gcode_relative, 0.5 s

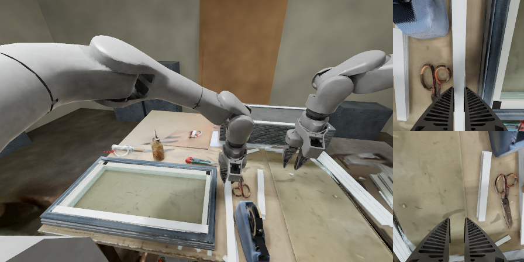R 243 -337 132, 17 -5 -98, 29 96 0, 32. L 251 -100 38, 21 -2 -98, 12 99 1, 22. Base. Camera -234 28 573, 86 1 -51, 1 -100 -1

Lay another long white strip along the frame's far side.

T1 G91 G1 X0.0 Y0.0 Z0.0 A0.0 B0.0 C0.0 S33.4
T2 G91 G1 X0.8 Y0.0 Z13.2 A0.0 B-0.1 C0.0 S0.0
